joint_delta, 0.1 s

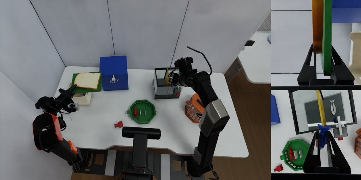R joints 24 111 -125 65 -7 29, 390 -181 237, 62 12 -78, -7 -98 -21, 13. L joints 31 90 -18 -76 -62 86, 327 355 205, 87 -50 0, 0 -1 -100, 18. Camera -150 5 933, 55 3 -84, 6 -100 0

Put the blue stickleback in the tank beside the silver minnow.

R477516525437501432487 L500500500500500500482
